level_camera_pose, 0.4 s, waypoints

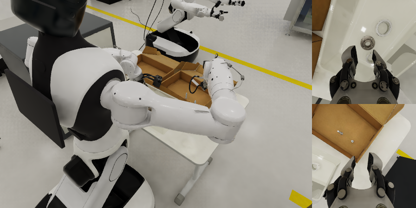R 276 704 841, 8 85 52, 99 0 -16, 33. L -56 793 874, 34 94 -5, -14 0 -99, 40. Camera 879, 0 69 72, 100 0 0
R569676460508585552599500484033 L486698468534594495486500401040

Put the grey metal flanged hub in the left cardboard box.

R569676460508585552599500484034 L487714465534594495486500401056
